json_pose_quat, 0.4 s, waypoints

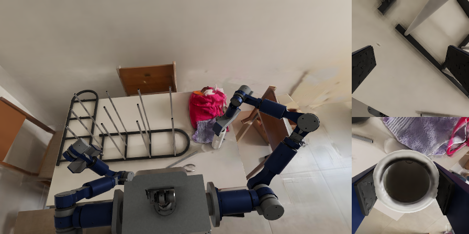R 416 -320 199, 6 6 -100, 63 -78 -1, 50. L 330 409 143, 31 2 -95, 65 -73 19, 86. Camera -122 -44 1228, 54 -2 -84, -8 -100 -3
{"right": {"position": [0.416, -0.320, 0.199], "rotation": [0.020, -0.942, -0.333, -0.038], "gripper": 0.050}, "left": {"position": [0.330, 0.409, 0.143], "rotation": [0.046, 0.919, 0.362, 0.149], "gripper": 0.086}}

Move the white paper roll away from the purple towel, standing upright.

{"right": {"position": [0.415, -0.321, 0.223], "rotation": [0.018, -0.942, -0.333, -0.039], "gripper": 0.041}, "left": {"position": [0.329, 0.409, 0.143], "rotation": [0.046, 0.919, 0.362, 0.148]}}
